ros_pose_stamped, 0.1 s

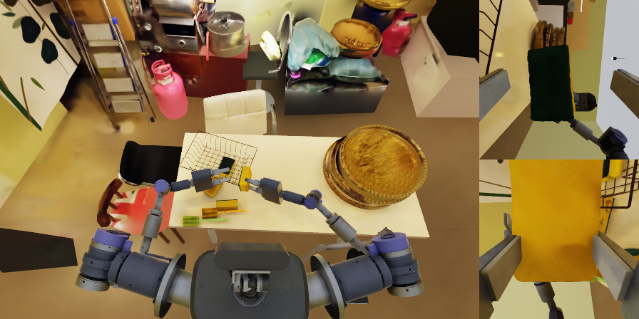R 452 -8 184, 40 88 -24, -14 -20 -97, 54. L 497 99 191, 28 -96 -2, 3 -1 100, 90. Camera -126 22 1391, 51 1 -86, 1 -100 0
right_pose: {position: {x: 0.4519, y: -0.0077, z: 0.1838}, orientation: {x: -0.766, y: 0.183, z: -0.118, w: 0.605}}
right_gripper: {position: 0.0538}
left_pose: {position: {x: 0.4967, y: 0.0985, z: 0.1908}, orientation: {x: 0.706, y: 0.108, z: 0.089, w: 0.694}}
left_gripper: {position: 0.0896}

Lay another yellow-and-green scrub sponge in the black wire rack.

right_pose: {position: {x: 0.4560, y: -0.0041, z: 0.1875}, orientation: {x: -0.737, y: 0.167, z: -0.110, w: 0.645}}
right_gripper: {position: 0.0431}
left_pose: {position: {x: 0.4940, y: 0.0979, z: 0.1863}, orientation: {x: 0.709, y: 0.109, z: 0.084, w: 0.692}}
left_gripper: {position: 0.0900}
